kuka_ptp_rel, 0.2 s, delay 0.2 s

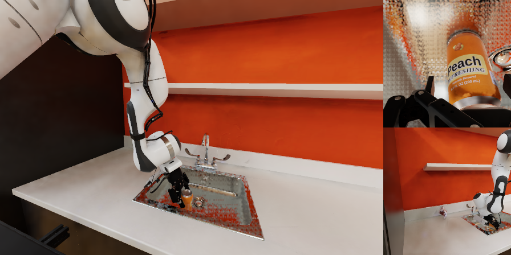R joints -13 35 -2 -125 -68 148 137, 496 -195 65, -2 -50 -87, 100 -5 0, 88. Camera 12 -326 498, 95 25 -17, 26 -97 5

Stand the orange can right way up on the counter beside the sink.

PTP_REL {A1 0.00, A2 -0.04, A3 -0.07, A4 -0.08, A5 -0.11, A6 0.12, A7 0.08}
GRIP(47.6)
